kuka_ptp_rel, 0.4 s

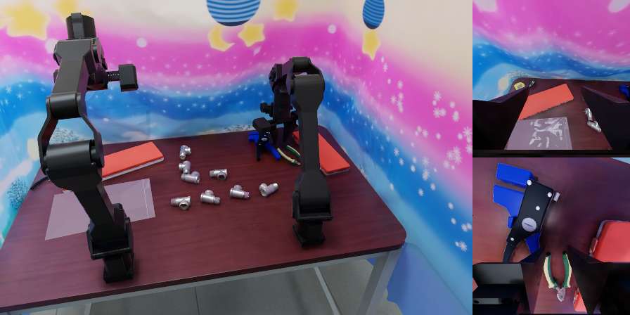R joints -8 126 99 -64 0 -19, 410 -290 31, -3 0 -100, 18 -98 0, 33. L joints 1 69 75 -44 1 1, 352 233 300, 78 0 -62, 0 -100 0, 86. Camera -549 80 676, 80 -18 -58, -22 -98 0

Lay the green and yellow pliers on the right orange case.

R: PTP_REL {A1 0.11, A2 0.51, A3 -0.81, A4 1.28, A5 0.00, A6 0.37}
R: GRIP(33.7)
L: GRIP(86.0)
